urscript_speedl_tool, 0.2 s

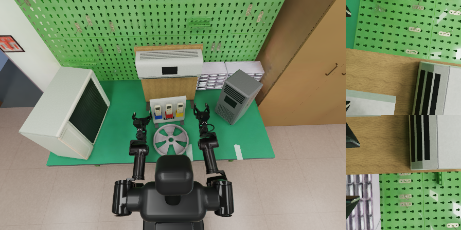R 205 1103 765, -3 -11 99, 100 4 4, 71. L -231 1140 732, -4 -11 99, 99 -13 2, 107. Camera 1394, 0 86 52, 100 0 0

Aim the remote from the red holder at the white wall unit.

speedl(in_tool([0.034, -0.130, 0.057, -0.13, -0.30, 0.35]), a=5) # right
rq_move(89) # right
speedl(in_tool([0.000, 0.000, 0.000, 0.00, 0.00, 0.00]), a=5) # left
rq_move(0) # left
